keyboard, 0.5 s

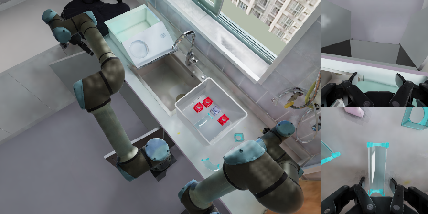R 635 1193 322, 20 98 5, -23 0 97, 64. L -450 1030 874, 37 93 6, -63 20 75, 88. Camera 1928, 0 91 42, 100 0 0

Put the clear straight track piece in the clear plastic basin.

R> x63
